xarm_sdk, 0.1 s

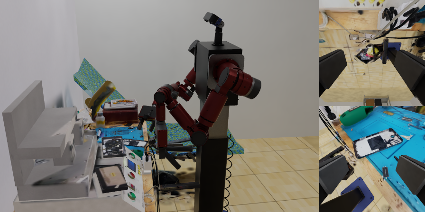R 419 -12 65, 43 62 -66, 76 -64 -10, 78. L 370 429 139, -2 -2 -100, -1 -100 2, 78. Camera 517 1776 864, -10 -93 -34, -99 10 0
right.set_servo_cartesian([419.4, -11.7, 65.3, -171.0, -48.1, 43.4])
right.set_gripper_position(849)
left.set_servo_cartesian([369.6, 428.5, 139.3, 179.0, 0.9, -0.5])
left.set_gripper_position(846)

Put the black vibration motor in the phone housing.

right.set_servo_cartesian([436.5, -18.6, 57.3, -176.9, -43.1, 49.0])
